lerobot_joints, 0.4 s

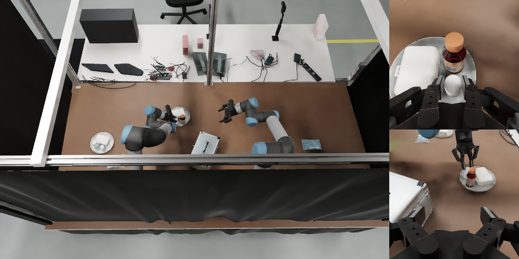R joints -176 -75 105 -124 -38 -86, 533 -33 234, -2 79 -62, 100 3 -1, 85. L joints -188 -62 115 -161 -124 59, 591 310 75, 18 -59 -78, -96 -29 0, 29. Camera -493 146 2055, 45 0 -89, 1 -100 0
{"right_j1.pos": -176.2, "right_j2.pos": -74.7, "right_j3.pos": 105.4, "right_j4.pos": -123.7, "right_j5.pos": -38.2, "right_j6.pos": -86.0, "right_grip.pos": 100, "left_j1.pos": -188.4, "left_j2.pos": -62.0, "left_j3.pos": 114.6, "left_j4.pos": -161.3, "left_j5.pos": -124.0, "left_j6.pos": 59.3, "left_grip.pos": 34}

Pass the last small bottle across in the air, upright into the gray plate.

{"right_j1.pos": -176.2, "right_j2.pos": -74.7, "right_j3.pos": 105.4, "right_j4.pos": -123.7, "right_j5.pos": -38.2, "right_j6.pos": -86.0, "right_grip.pos": 100, "left_j1.pos": -188.3, "left_j2.pos": -62.7, "left_j3.pos": 114.4, "left_j4.pos": -159.6, "left_j5.pos": -124.0, "left_j6.pos": 59.4, "left_grip.pos": 47}
